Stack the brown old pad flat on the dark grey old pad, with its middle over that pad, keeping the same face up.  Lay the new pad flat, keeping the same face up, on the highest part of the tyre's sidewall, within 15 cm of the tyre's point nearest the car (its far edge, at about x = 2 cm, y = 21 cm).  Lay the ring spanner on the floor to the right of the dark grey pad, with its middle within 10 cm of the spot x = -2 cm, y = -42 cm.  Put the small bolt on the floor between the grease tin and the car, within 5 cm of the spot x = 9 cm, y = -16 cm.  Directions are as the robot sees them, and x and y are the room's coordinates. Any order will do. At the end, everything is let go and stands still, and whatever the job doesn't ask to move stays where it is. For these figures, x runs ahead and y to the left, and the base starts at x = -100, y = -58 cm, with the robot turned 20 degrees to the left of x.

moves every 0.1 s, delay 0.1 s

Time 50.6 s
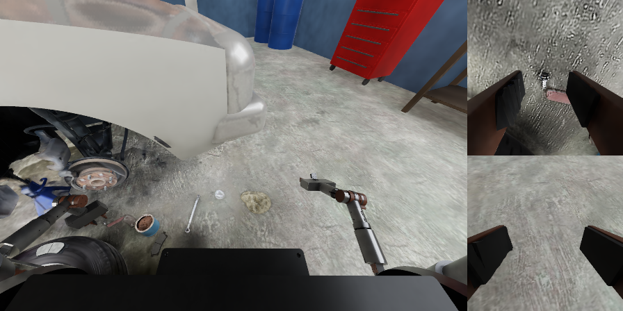C549 R613701378498569572600502501072e618653248 L304736329491599508570500572044e335631256 E500548

hold
hold
hold
hold
L502507499501501500494
L503515497502502501494
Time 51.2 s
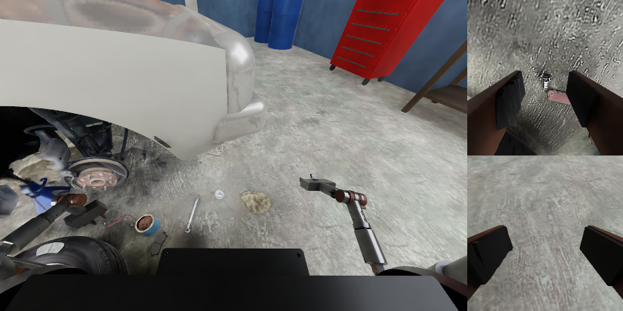C549 R613701378498569572600502501072e618653248 L304736329492599508570500571043e335631257 E500548

L503516497
L502515497500501501500
L501511499
L501509500
L500504500
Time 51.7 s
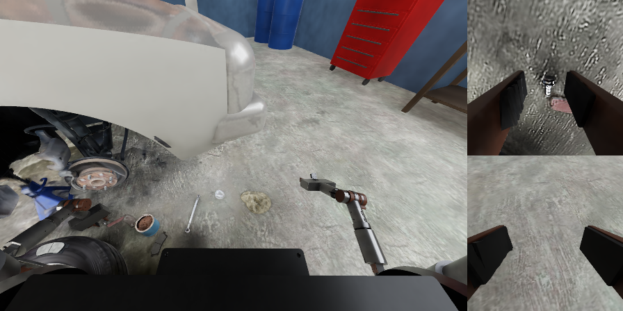C549 R613701378498569572600502501072e618653248 L304742328490599509571501570040e337633257 E500548

hold
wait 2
L500501501
hold
L500501500
hold
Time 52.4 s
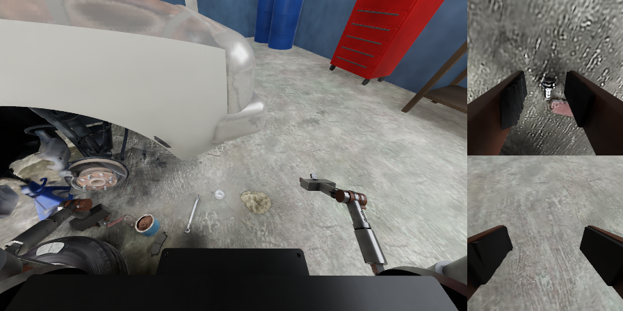C549 R613701378498569572600502501072e618653248 L304743328490599509571501570040e338633258 E500548

L500502500
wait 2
L500501500
L500502500
L500502500
hold
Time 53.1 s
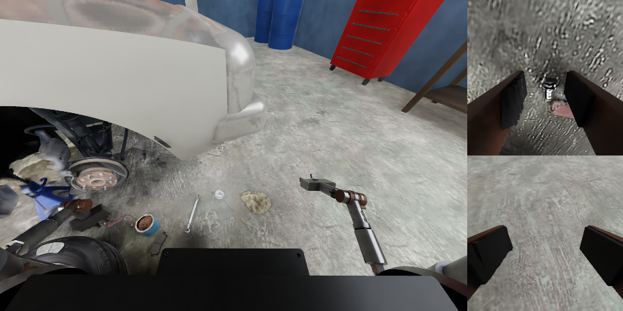C549 R613701378498569572600502501072e618653248 L304744328490599509571501570040e338633259 E500548

L500502500
L500502500
hold
L500501500
L500502500
L500502500
